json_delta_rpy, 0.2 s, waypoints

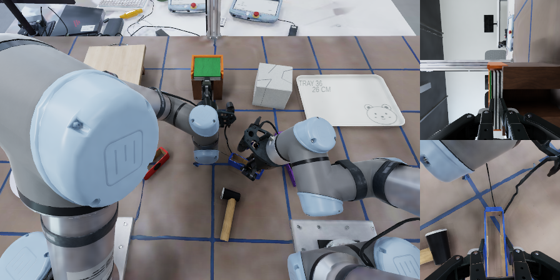R 288 -108 59, 18 32 -93, 87 -49 0, 30. L 591 25 122, 100 1 0, 0 0 -100, 8. Camera 4 -2 725, 49 2 -87, 2 -100 -1

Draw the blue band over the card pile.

{"right": {"position": {"x": 1.0, "y": 0.1, "z": 11.3}, "rotation": {"roll": 0.1, "pitch": -0.1, "yaw": 0.0}, "grip": 0.00}, "left": {"position": {"x": 0.0, "y": 0.0, "z": 0.1}}}
